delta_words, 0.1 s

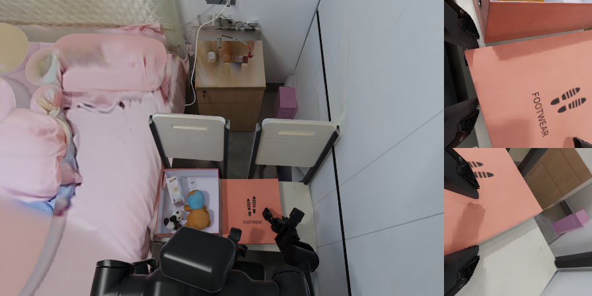R 277 1404 286, -5 74 67, 88 35 -33, 82. L 57 1427 144, 9 90 42, 97 2 -25, 82. Camera 1442, 1 91 41, 100 -1 0

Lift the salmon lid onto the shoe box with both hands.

R left 15 up 13 near 10 tipnear 1 ccw 1 tipleft 2 L right 12 up 27 away 5 tipaway 1 ccw 2 tipright 1
